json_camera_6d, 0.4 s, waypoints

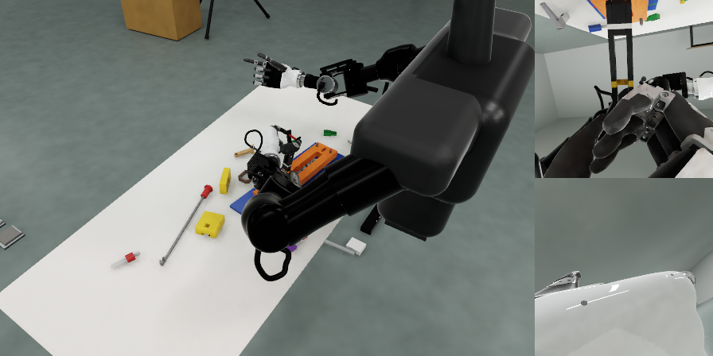R -50 -373 1318, -74 -48 -48, -48 -12 87, 96, tips -34 81 226, -22 195 195, -40 120 158, -60 125 150, -80 130 142. L 71 -110 1151, 73 -35 59, -66 -58 47, 39, tips 36 116 224, 31 172 207, 41 123 159, 61 128 151, 82 134 144. Camera 841, 0 -76 -65
{"right": {"position": [-0.050, -0.373, 1.318], "rotation": [0.468, -0.872, 0.144, -0.485, -0.117, 0.867], "gripper": 0.096, "thumb": [-0.034, 0.081, 0.226], "index": [-0.022, 0.195, 0.195], "middle": [-0.040, 0.120, 0.158], "ring": [-0.060, 0.125, 0.150], "little": [-0.080, 0.130, 0.142]}, "left": {"position": [0.071, -0.110, 1.151], "rotation": [-0.183, 0.736, 0.652, -0.664, -0.581, 0.471], "gripper": 0.039, "thumb": [0.036, 0.116, 0.224], "index": [0.031, 0.172, 0.207], "middle": [0.041, 0.123, 0.159], "ring": [0.061, 0.128, 0.151], "little": [0.082, 0.134, 0.144]}}

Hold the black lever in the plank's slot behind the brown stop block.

{"right": {"position": [-0.050, -0.373, 1.318], "rotation": [0.468, -0.872, 0.144, -0.485, -0.117, 0.867], "gripper": 0.096, "thumb": [-0.034, 0.081, 0.226], "index": [-0.022, 0.195, 0.195], "middle": [-0.040, 0.120, 0.158], "ring": [-0.060, 0.125, 0.150], "little": [-0.080, 0.130, 0.142]}, "left": {"position": [0.061, -0.094, 1.165], "rotation": [0.006, 0.729, 0.685, -0.778, -0.426, 0.461], "gripper": 0.000, "thumb": [0.036, 0.116, 0.224], "index": [0.031, 0.171, 0.207], "middle": [0.041, 0.123, 0.159], "ring": [0.061, 0.128, 0.151], "little": [0.082, 0.134, 0.144]}}
